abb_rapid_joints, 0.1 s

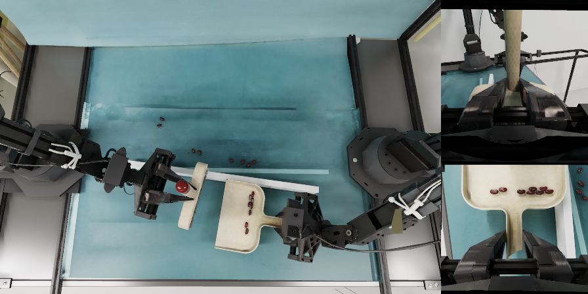R joints 43 1 44 -51 34 92, -168 -151 67, 9 55 -83, 99 -16 0, 25. L joints -14 6 60 1 -74 1, -105 66 183, -26 -96 13, -97 26 -2, 18. Camera -162 14 795, 25 -2 -97, 1 -100 3
T_ROB_R: MoveAbsJ [43.0,1.3,43.5,-51.1,34.0,92.0], vmax, fine, tool0;
T_ROB_R: g_MoveTo 25.3;
T_ROB_L: MoveAbsJ [-14.3,5.7,60.2,0.6,-73.8,1.5], vmax, fine, tool0;
T_ROB_L: g_MoveTo 18.3;

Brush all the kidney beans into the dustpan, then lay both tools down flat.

T_ROB_R: MoveAbsJ [39.2,-8.7,50.5,-49.6,31.7,84.7], vmax, fine, tool0;
T_ROB_R: g_MoveTo 0.0;
T_ROB_L: MoveAbsJ [-7.7,5.0,60.5,7.1,-72.3,-1.9], vmax, fine, tool0;
T_ROB_L: g_MoveTo 0.0;
